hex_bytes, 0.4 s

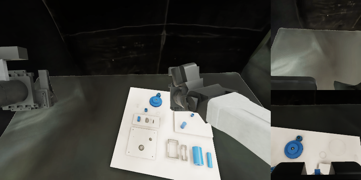R 158 454 279, 9 76 64, 100 -7 -6, 9. L -297 331 227, -6 69 73, 100 2 6, 74. Camera 546, -2 78 63, 100 2 0

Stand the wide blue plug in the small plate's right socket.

7845EE77A7807A47D4FFF800800800800800800008
